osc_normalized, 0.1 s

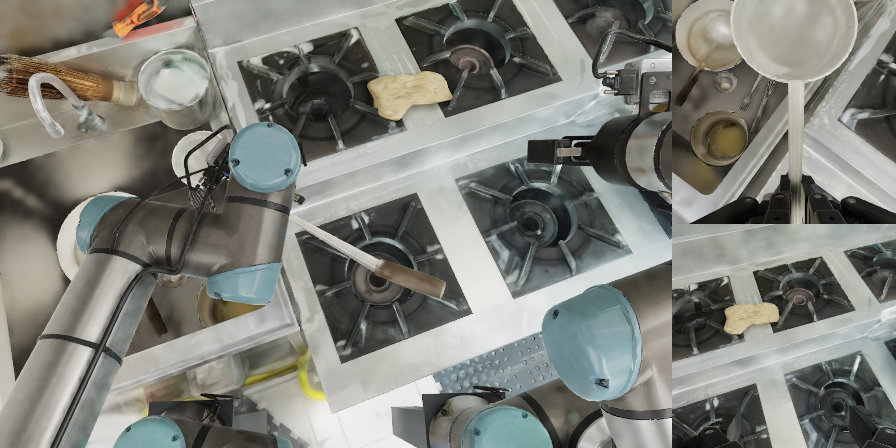R 376 -323 772, 50 1 -86, 1 -100 0, 88. L 389 93 575, 23 10 -97, 81 -57 13, 11. Camera 75 -3 1318, 35 -2 -94, -3 -100 1

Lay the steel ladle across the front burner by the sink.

[0.000, 0.000, 0.000, 0.000, 0.000, 0.000, -1.00, -0.122, -0.120, 0.083, -0.035, -0.051, -0.004, 1.00]
